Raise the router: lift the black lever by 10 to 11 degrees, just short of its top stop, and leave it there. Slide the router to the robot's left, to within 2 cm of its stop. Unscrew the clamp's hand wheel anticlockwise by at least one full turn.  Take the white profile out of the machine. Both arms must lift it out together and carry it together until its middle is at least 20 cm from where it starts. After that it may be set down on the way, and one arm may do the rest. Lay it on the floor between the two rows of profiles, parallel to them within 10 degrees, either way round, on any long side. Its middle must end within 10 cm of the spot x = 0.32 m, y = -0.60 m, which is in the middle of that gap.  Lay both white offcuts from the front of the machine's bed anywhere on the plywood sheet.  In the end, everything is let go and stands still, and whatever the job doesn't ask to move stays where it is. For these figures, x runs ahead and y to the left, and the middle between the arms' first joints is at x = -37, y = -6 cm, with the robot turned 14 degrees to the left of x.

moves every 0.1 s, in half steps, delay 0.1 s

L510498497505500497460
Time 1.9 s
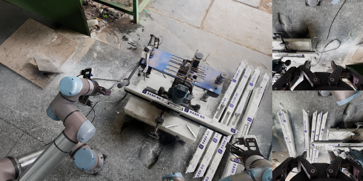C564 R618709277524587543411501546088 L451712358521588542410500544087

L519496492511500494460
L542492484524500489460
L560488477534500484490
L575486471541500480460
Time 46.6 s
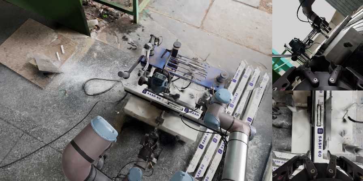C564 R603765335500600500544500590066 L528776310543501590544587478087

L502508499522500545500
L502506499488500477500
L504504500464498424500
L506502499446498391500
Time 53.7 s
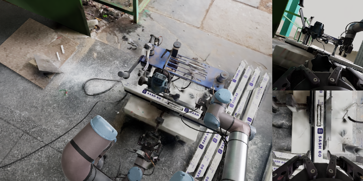C564 R603765335500600500544500590066 L528776310544502590587474458087

L497498499593502689500
L496496500596502694500
L496494500577502659500
L494492501558502621500
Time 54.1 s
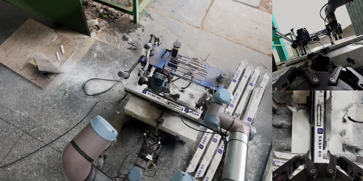C564 R603765335500600500544500590066 L528776310543502590577552463087

L496492500540502583500
L496494500524502548500
L496498500501500502500
L497500499484500466500
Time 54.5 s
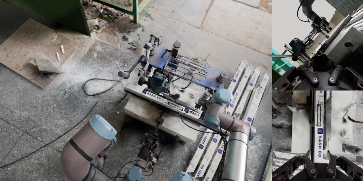C564 R603765335500600500544500590066 L527775310543501590556578472087

L497504499464500424500
L497506499447500390500
L497508499436500369500
L497508499428500355500
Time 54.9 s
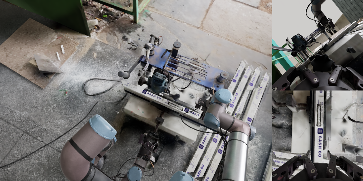C564 R603765335500600500544500590066 L527775310543502590577552462087

L499510498425498349500
L499510498424498346500
L501508497424498343500
L503508496423498341500
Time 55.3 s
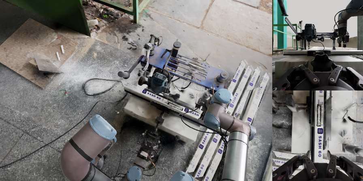C564 R603765335500600500544500590066 L527776310544502590589484457087

L504506495423498341500
L506504494421498338500
L506498494439498374500
L506494494456498410500
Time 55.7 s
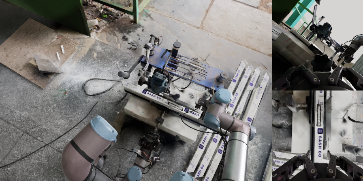C564 R603765335500600500544500590066 L527776310544502590566431469087

L504494495472500444500
L501496497486500469500
L502498499492500486500
L500498500496500493500
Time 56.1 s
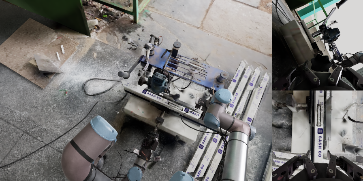C564 R603765335500600500544500590066 L528776310545502590542411481087

hold
hold
hold
hold
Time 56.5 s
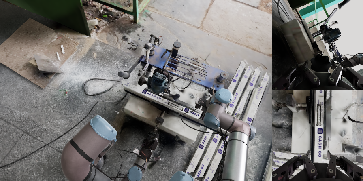C564 R603765335500600500544500590066 L528776310545502589540410482087

hold
L500502500518500538500
L500502500538500575500
L498502501555502611500
L498502501565502633500
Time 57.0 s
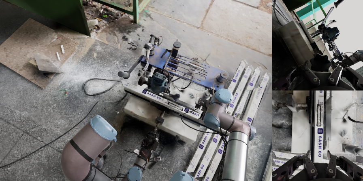C564 R603765335500600500544500590066 L528776310545502590555420474087

L498500501572502645500
L498500501576502652500
L498500501576502654500
L498500501577502656500
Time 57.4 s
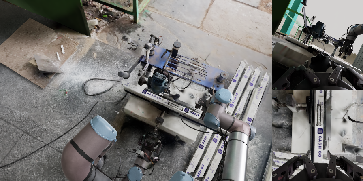C564 R603765335500600500544500590066 L528776310544502590585467459087

L500502500577502656500
L504504498577502656500
L505506497558500621500
L507506496541500585500
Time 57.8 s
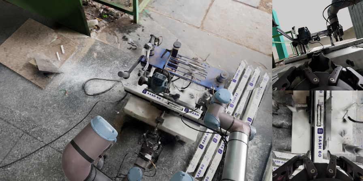C564 R603765335500600500544500590066 L528776310544502590580544460087

L507504496513500529500
L505502497492500486500
L505500497469500439500
L505498497454498407500
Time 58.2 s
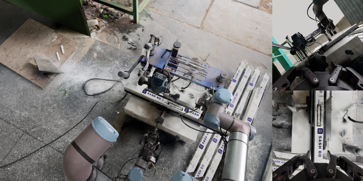C564 R603765335500600500544500590066 L529776309543502590574557463087

L505496497444498385500
L505494497438498372500
L504492498435498367500
L504492498433498363500
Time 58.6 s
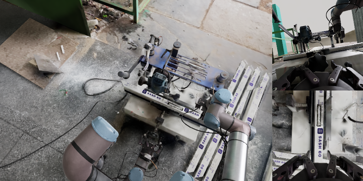C564 R603765335500600500544500590066 L529776309543502590589512457087

L502492499432498362500
L500492500432498362500
L498494501432498362500
L498496501432500362500
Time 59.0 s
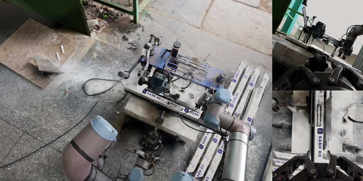C564 R603765335500600500544500590066 L529775309544502590579450463087

L496502502449500393500
L495508503466500428500
L496508500480500459500
L497508499491500480500
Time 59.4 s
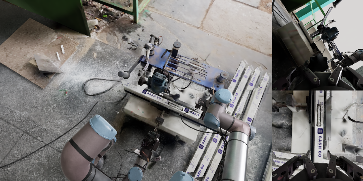C564 R603765335500600500544500590066 L528775310544502590544412480087

L497506499495500491500
hold
hold
hold
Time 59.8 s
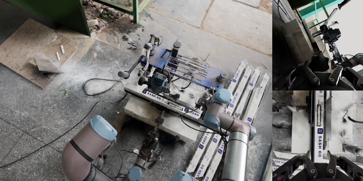C564 R603765335500600500544500590066 L528776310544502590540410482087

hold
hold
hold
L500500500522502545500
L500500500543502588500
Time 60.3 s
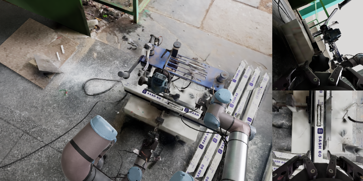C564 R603765335500600500544500590066 L528776310544502590541411482087

L498500501563502630500
L498500501577502656500
L498500501585502670500
L498500501588502680500
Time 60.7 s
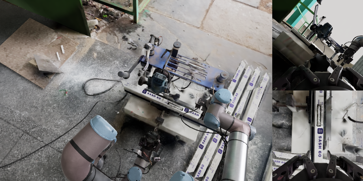C564 R603765335500600500544500590066 L528776310544502590578450463087

L500500500592502687500
L500498500595502692500
L502500499597502700500
L504502498601502707500
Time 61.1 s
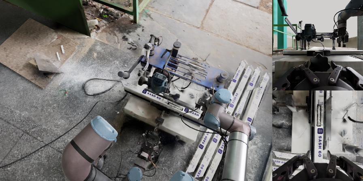C564 R603765335500600500544500590066 L528776310543502590589511457087

L504506498583502671500
L505508497565502633500
L507506496537502578500
L508504498510500522500
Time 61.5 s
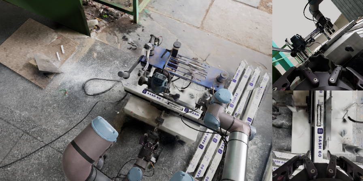C564 R603765335500600500544500590066 L528777310543501590559575471087

L508502498482500462500
L508500498461498419500
L508498498447498390500
L508496498439498374500
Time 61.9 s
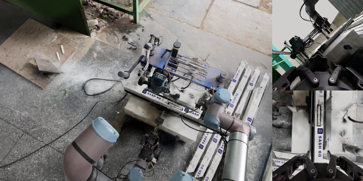C564 R603765335500600500544500590066 L528777309543502590567567467087

L506494499435498367500
L506494499433498363500
L504492500432498362500
L503492501431498360500
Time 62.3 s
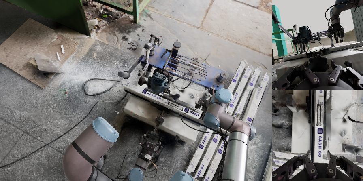C564 R603765335500600500544500590066 L529776309544502590589514457087

L501492502431498360500
L501492502431498360500
L499494503431498360500
L497494504431498360500
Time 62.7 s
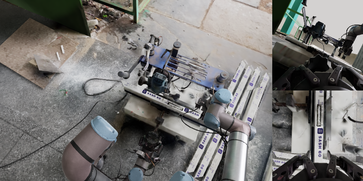C564 R603765335500600500544500590066 L529775309544502590579451463087

L496500505448498392500
L496506505465500426500
L496506502479500457500
L496506502490500478500
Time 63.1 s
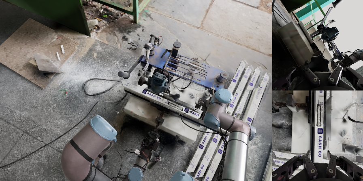C564 R603765335500600500544500590066 L528775309544502590546414479087

L498504501495500491500
hold
hold
hold
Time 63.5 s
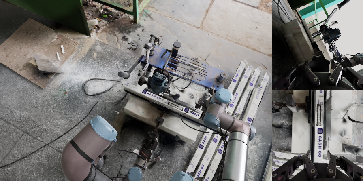C564 R603765335500600500544500590066 L528776310544502590540410482087

hold
hold
L500500500518500538500
L498500501539502577500
